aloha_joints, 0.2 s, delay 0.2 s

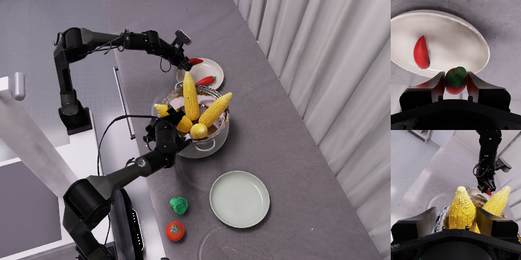R joints 28 98 -68 81 48 42, 316 48 160, 16 90 -40, 85 8 52, 66. L joints -2 105 -81 14 35 -28, 484 314 86, 60 13 -79, -28 96 -6, 31. Camera 216 -600 1073, 17 51 -84, 95 -32 0
[-0.032, 1.840, -1.407, 0.248, 0.606, -0.490, 0.36, 0.482, 1.719, -1.192, 1.411, 0.832, 0.730, 0.77]

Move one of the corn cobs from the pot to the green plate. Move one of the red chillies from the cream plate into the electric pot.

[-0.032, 1.840, -1.407, 0.248, 0.606, -0.490, 0.00, 0.493, 1.724, -1.205, 1.417, 0.823, 0.716, 0.28]
